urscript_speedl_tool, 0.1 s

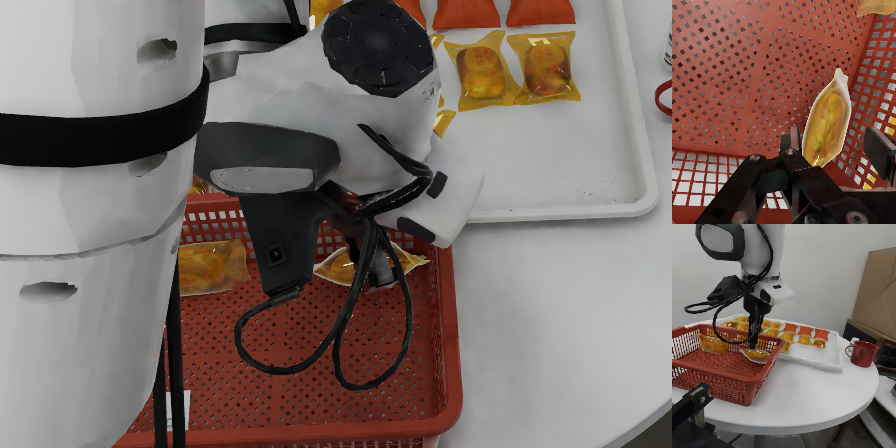R -70 758 603, -14 95 29, -25 -31 92, 53. Camera 855, -9 76 64, 99 12 0

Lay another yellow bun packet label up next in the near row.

speedl(in_tool([-0.021, 0.000, 0.022, -0.22, 0.08, 0.32]), a=5)
rq_move(101)
